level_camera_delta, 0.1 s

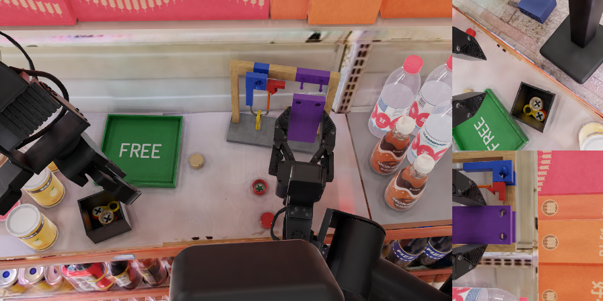R 120 694 459, 16 0 99, 99 1 -16, 56. L -198 699 322, 31 95 4, -62 17 76, 47. Camera 852, -3 87 49, 100 4 0

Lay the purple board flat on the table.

R484494476493483508488 L528477501494498463510
